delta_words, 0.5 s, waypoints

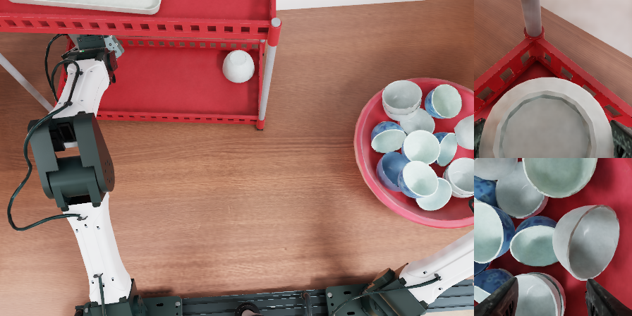R 546 746 311, -39 86 32, 90 28 35, 45. L -354 821 559, -43 69 58, 77 -4 63, 78. Camera 899, 0 95 33, 100 0 0

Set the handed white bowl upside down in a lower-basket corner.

R left 14 down 35 away 7 tipaway 10 ccw 13 tipleft 2 open 1 L left 5 down 34 near 2 tipnear 1 tipright 1 close 41
